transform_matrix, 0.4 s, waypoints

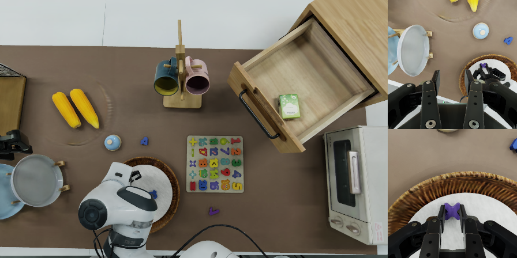R 414 238 32, 16 8 -98, 46 -89 0, 25. L 497 408 352, -10 0 -99, 35 -94 -4, 40. Camera 481 -15 859, 15 0 -99, 1 -100 0
right matrix: 0.875 0.459 0.156 0.414 0.452 -0.889 0.080 0.238 0.176 0.001 -0.984 0.032; gripper: 0.025
left matrix: 0.931 0.350 -0.103 0.497 0.352 -0.936 0.005 0.408 -0.094 -0.040 -0.995 0.352; gripper: 0.040

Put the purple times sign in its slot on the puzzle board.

right matrix: 0.903 0.410 0.129 0.418 0.404 -0.912 0.069 0.213 0.146 -0.010 -0.989 0.069; gripper: 0.000
left matrix: 0.931 0.350 -0.102 0.497 0.352 -0.936 0.005 0.408 -0.094 -0.041 -0.995 0.352
